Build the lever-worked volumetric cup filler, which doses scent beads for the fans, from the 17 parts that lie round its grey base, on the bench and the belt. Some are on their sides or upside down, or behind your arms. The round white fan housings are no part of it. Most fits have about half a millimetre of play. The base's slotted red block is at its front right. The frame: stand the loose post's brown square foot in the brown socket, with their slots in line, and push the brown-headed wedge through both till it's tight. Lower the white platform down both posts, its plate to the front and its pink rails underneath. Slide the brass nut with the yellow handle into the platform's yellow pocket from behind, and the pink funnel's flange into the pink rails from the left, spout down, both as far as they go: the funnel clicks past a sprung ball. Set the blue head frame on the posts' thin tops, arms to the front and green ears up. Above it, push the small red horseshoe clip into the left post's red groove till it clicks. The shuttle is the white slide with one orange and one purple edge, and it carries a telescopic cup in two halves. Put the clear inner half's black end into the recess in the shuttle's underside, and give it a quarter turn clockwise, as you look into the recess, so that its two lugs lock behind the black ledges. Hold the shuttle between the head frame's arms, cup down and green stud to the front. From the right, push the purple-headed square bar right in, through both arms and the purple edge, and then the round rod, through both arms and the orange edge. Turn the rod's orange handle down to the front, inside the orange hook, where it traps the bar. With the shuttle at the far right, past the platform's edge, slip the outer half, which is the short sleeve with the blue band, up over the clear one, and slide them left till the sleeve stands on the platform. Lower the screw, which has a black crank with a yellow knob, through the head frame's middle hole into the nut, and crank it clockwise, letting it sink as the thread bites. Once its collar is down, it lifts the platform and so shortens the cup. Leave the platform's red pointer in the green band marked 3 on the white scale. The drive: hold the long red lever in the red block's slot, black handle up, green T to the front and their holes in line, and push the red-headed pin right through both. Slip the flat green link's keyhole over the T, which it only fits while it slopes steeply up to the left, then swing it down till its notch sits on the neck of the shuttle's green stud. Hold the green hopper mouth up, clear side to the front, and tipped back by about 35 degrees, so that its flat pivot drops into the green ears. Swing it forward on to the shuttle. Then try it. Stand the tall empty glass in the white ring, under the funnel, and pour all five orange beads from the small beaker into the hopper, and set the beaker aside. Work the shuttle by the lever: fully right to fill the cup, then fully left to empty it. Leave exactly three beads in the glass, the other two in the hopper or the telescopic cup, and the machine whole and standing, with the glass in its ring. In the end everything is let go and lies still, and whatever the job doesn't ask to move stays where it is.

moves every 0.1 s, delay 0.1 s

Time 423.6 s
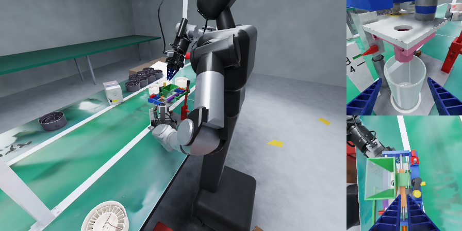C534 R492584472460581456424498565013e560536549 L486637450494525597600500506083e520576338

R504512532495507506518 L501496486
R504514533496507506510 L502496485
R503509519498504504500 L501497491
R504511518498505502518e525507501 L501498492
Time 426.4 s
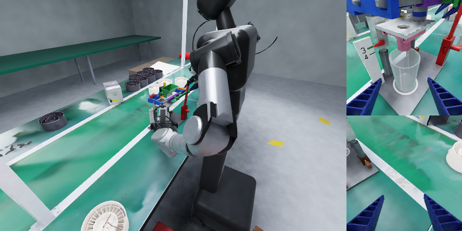C534 R525627531421560486478494597072e628536542 L487634439494525597600500506083e524570333

R526514506498501503500
R534521508498502502500
R521513505
R521513500498500502500
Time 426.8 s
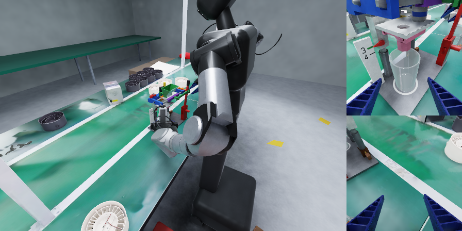C534 R534632533419556485480496598072e631537539 L487634439494525597600500506083e524570333

R526514496496497506500
R534520497496498504500
R531518493496496505500
R529518487496494507500
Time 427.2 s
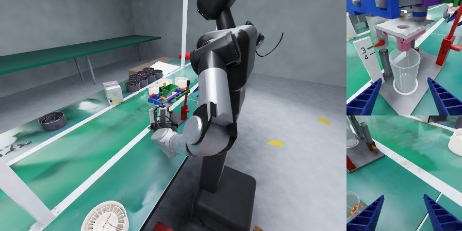C534 R545638531415549479476499597072e633540537 L487634439494525597600500506083e524570333

R525517488496495506500
R522517484496494507500
R520517479496492509500
R517517481497494507500
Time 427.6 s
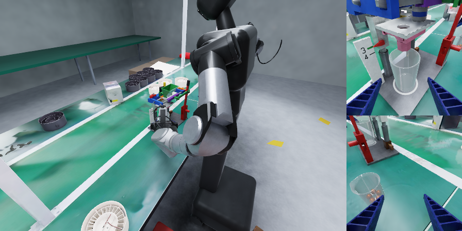C534 R556645522413535466464502593072e633552533 L487634439494525597600500506083e524570333

R511515483498495506500
R507513482498495506500
R506512483498496505500
R504509488498497503500
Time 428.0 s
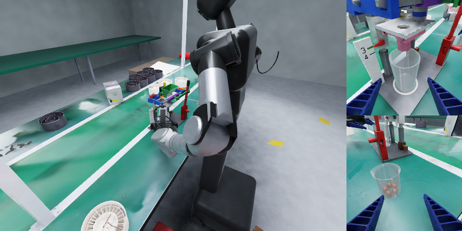C534 R559649515413527459458501591072e631562529 L487634439494525597600500506083e524570333

R502507490499498502500
R500506491499498502500
R500506491499498502500
R499505494
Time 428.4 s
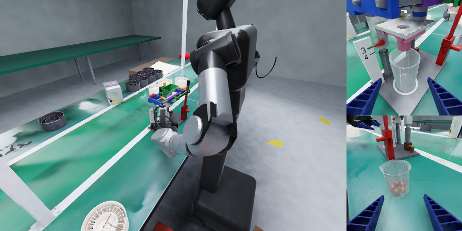C534 R560652511413523456455501589072e629568527 L487634439494525597600500506083e524570333

R500504494499499502500
R500503494
R499504495
R500503494500499501500
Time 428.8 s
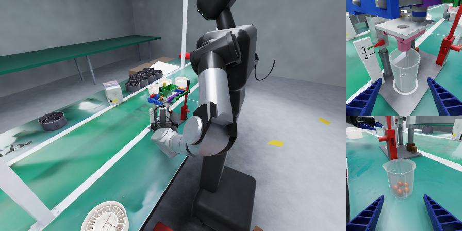C534 R560653509413520454454501589072e628571526 L487634439494525597600500506083e524570333

R500503495
R500502498
hold
hold
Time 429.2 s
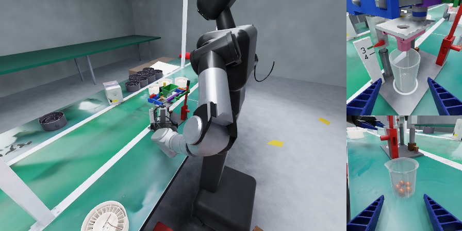C534 R560654508414520454453500588072e627572525 L487634439494525597600500506083e524570333

hold
R492502495
R486503492499499500500
R485502491
R492502495
R493501495
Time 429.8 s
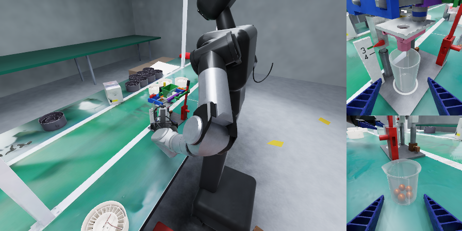C534 R555655505414519453452501588072e625574525 L487634439494525597600500506083e524570333

R492501495
R492501495
R494501496
R494501497
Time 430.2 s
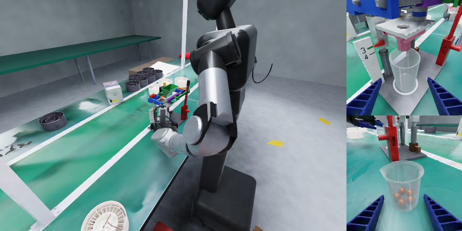C534 R553656504414519453452501588072e625574525 L487634439494525597600500506083e524570333

R495500497
R495500497
R495501496
R496500497
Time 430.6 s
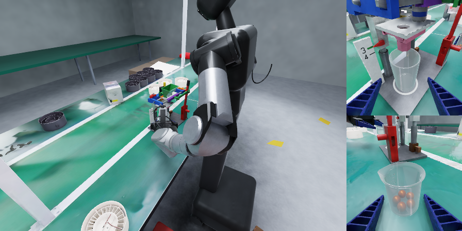C534 R550656503414520453452501588072e625575525 L487634439494525597600500506083e524570333

R498500499500500500460
R500500500500500500460
R500500500500500500460
R500500500500500500460
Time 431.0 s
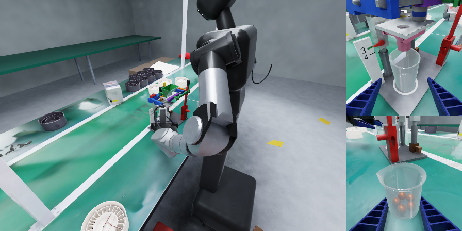C534 R550656502414519453452501588051e624575525 L487634439494525597600500506083e524570333

R500500500500500500460
R500500500500500500460
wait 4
R497486503499499501490 L490481493
R495472506499498502490 L480462485500501501500
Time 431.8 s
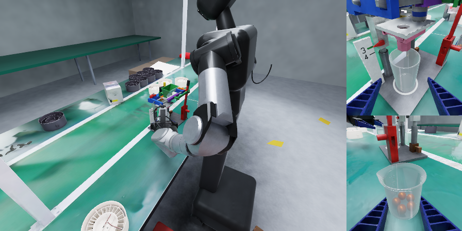C534 R550655502414519452452501588051e625574526 L486633438494525597600500506083e523568333

R491463511498497502490 L478453485499503503500
R488461512496497503490 L483452487498505502500
R482458515496496504490 L492450492498507501500
R479455515495494505490 L498450495497508501500
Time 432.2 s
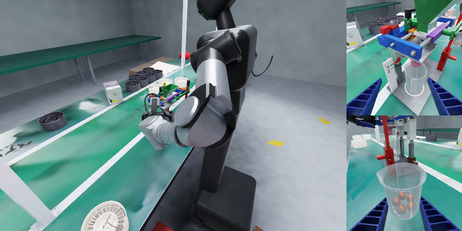C534 R546641507416515448448503585051e625565533 L478614433498527596600502501083e516552327

R474452515495492506490 L508452500496511501500
R472453513494491506490 L515453503495513500500
R470452508494490506490 L523456505494514499500
R469453504495489505490 L528459507493515500500
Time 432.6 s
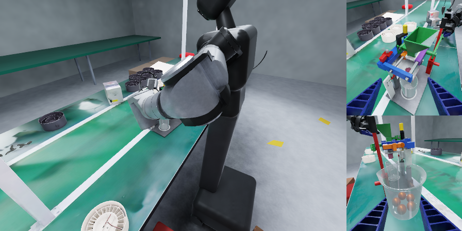C534 R535622513422503438438506578051e620558541 L482594432514533593599501485083e509532325

R473460500497490504490 L517476504496509500500e494474505
R478467497498491504490e487497507 L504494501499503501500e497490502
R480470495497491503490e487500505
R485479498498495503490
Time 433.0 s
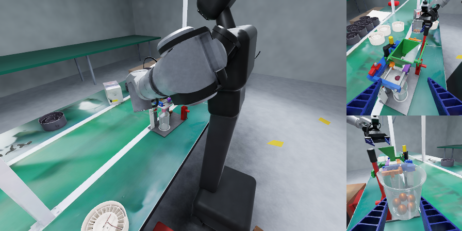C534 R525606512432496427427507568051e613555546 L488585434524537590597500474083e507522327

R485480496500494502490
R482476492499491501490
R478470491499490503490
R487482494500494502490
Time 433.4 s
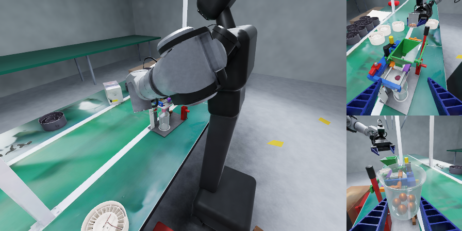C534 R518597510440493420420507560051e607554548 L488585434524537590597500474083e506522327

R486484492501494501490
R481480486501491500490
R476474484501490502490
R486484489501494501490
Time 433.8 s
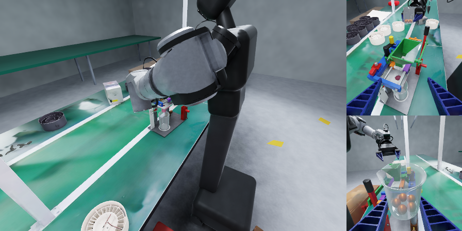C534 R511589506450494414414505550051e600553550 L488585434524537590597500474083e506522327

R486487488502495501490
R482486481504493500490
R477480477504492501490
R486488486502495500490
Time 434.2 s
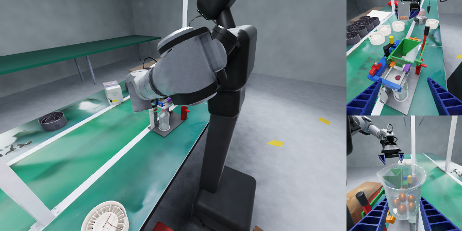C534 R504583500458497409409503542051e592552552 L488585434524537590597500474083e506522327

R486492484502496500490
R482493477504495499490
R478487472505494500490
R487492483503497500490
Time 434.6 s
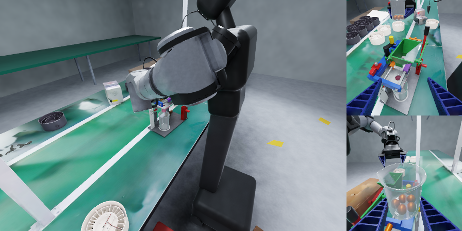C534 R496580492464502407407502536051e584551552 L488585434524537590597500474083e506522327

R488495482503498500490
R483499475505497499490
R480495469505496500490
R488497481503498500490
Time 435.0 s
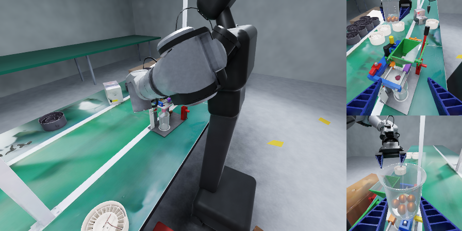C534 R489578483468509406405501532051e576550552 L488585434524537590597500474083e506522327

R489500480502499500490
R484504474504499499490
R485502469504498500490
R490501480
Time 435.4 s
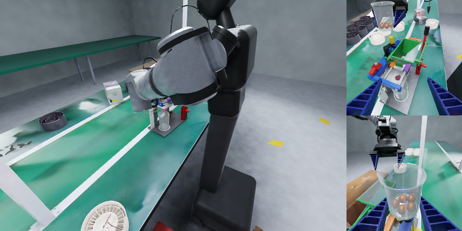C534 R483579473470514406405500531051e569550550 L488585434524537590597500474083e506522327

R493502483501500500490
R491504484502500499490
R493502483
R494502487501500500490
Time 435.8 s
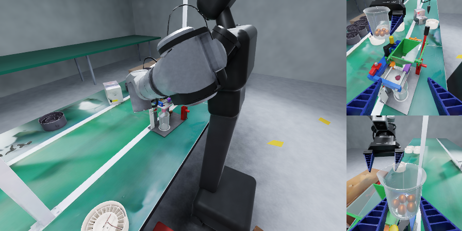C534 R479580465470517406405500530051e563550548 L488585434524537590597500474083e506522327

R495503491
R497501492501500500490
R496501493
R497500493
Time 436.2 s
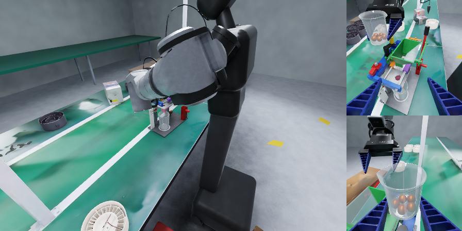C534 R477581462470519406405499531051e561550547 L488585434524537590597500474083e506522327

R498501494
R497501495501500500490
R497501495
R498499497
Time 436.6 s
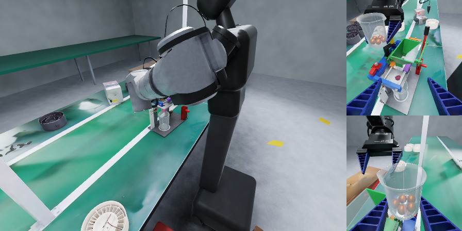C534 R476582460470519407405499530051e559550546 L488585434524537590597500474083e506522327

hold
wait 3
R497499500502499507490
R494498500504497515490
R495497500504497517490
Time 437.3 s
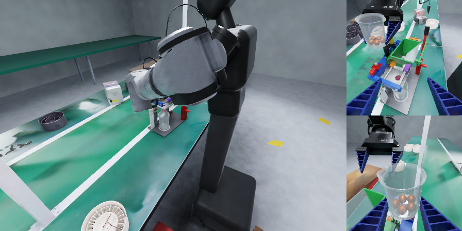C534 R475582459470520407405491528051e559551546 L488585434524537590597500474083e506522327

R496497501504497517490
R497497500505496517490
R497496500505496516490
R498495500504496516490
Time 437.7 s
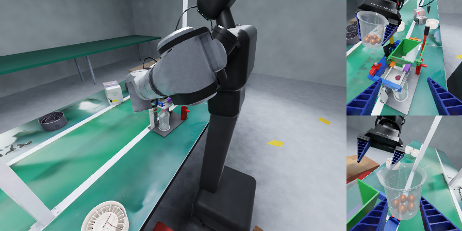C534 R474581459471519406409464521051e559553545 L488585434524537590597500474083e506522327

R498495500505496517490
R499495500505497517490
R500494499504497517490
R501495498505496516490
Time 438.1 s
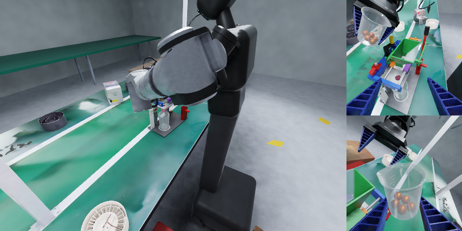C534 R473579459471519406421441513051e559555544 L488585434524537590597500474083e506522327

R501495498505496516490
R503495497505496517490
R504497497505496517490
R504497497504496517490
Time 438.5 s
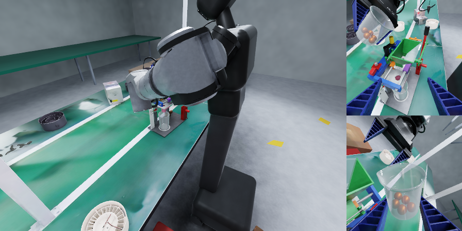C534 R473578459471520406438422503051e560557544 L488585434524537590597500474083e506522327

R505498496504496517490
R506498496505496516490
R506497496505496516490
R506497496505496517490
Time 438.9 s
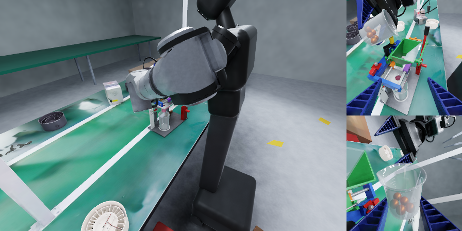C534 R475577457472520406460409493051e562560543 L488585434524537590597500474083e506522327

R506498496505496517490
R506497496504496517490
R506497496504496517490
R506497496505496517490
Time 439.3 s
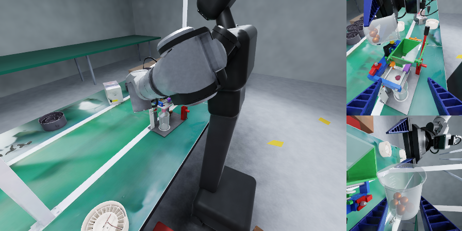C534 R477576456472520406485402483051e564563543 L488585434524537590597500474083e506522327

R506497495505496517490
R507497495505496517490
R507498496505496516490
R508498496505497516490
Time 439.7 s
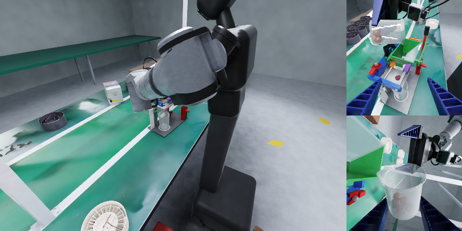C534 R479576455472521406512404475051e566566542 L488585434524537590597500474083e506522327

R508499495504497517490
R508498496504496516490
R506497497504497513490
R504496497503498510490
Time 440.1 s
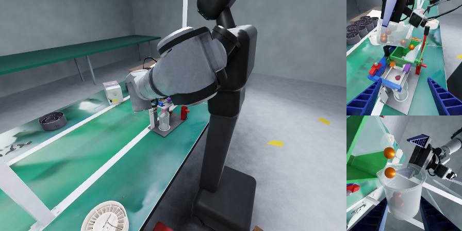C534 R482575453472521406535412469051e568568541 L488586434524537590597500474083e506522327

R505495496503497512490
R507494496505496516490
R505496498503498509490
R502498499
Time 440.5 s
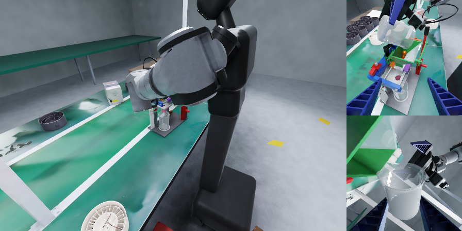C534 R484574452472522407552422466051e569569541 L488586434524537590597500474083e506522327

hold
hold
hold
hold
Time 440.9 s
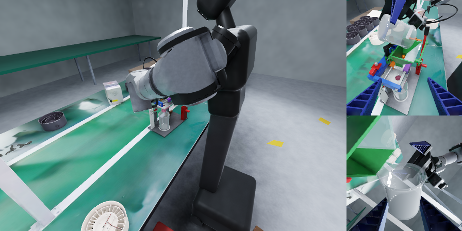C534 R484573451472522407553422466051e569569541 L488586434524537590597500474083e506522327

hold
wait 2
R503493511
R505485521499500499490
R506483528497501496490
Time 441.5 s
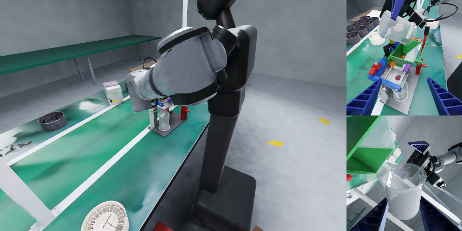C534 R485571454472521406552422466051e570568542 L488586434524537590597500474083e506522327

R506486530497502494490
R503493520499502497490
R504494521497502495490
R507493528495502492490
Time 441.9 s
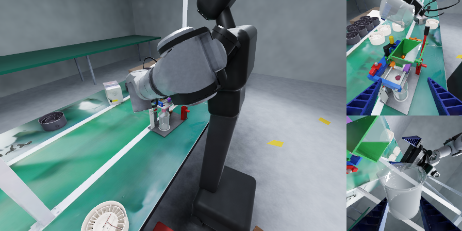C534 R488566464471520406547417468051e575565545 L488586434524537590597500474083e506522327

R503495527496503493490
R504497526495503492490
R507498532494504489490
R504499527495504491490
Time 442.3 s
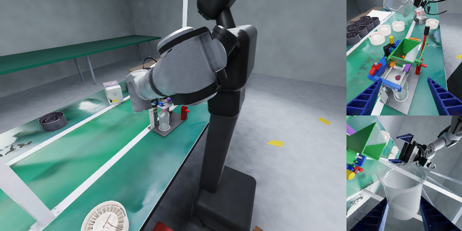C534 R491564476470516406535410474051e580562547 L488586434524537590597500474083e506522327

R505501526494504490490
R508503531492505486490
R505504522495504491490
R505506519495503492490
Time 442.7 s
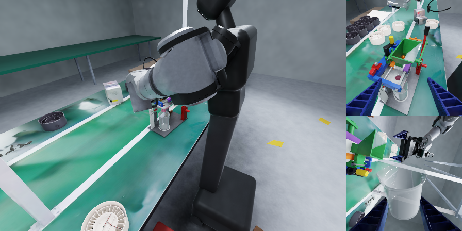C534 R493564487467513407518404480051e586560549 L488586434524537590597500474083e506522327

R508507525492504487490
R509512529491506485490
R510513527490506485490
R511515525490506485490
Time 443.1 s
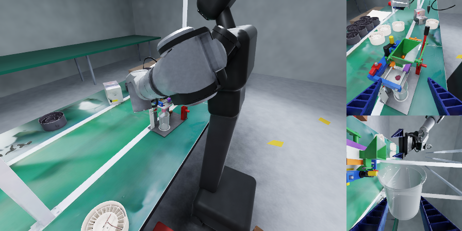C534 R497568497463508408499400492051e592559549 L488586434524537590597500474083e506522327

R511516524491507485490
R512517522490507485490e516493501
R513518521490506485490
R514522519491506485490
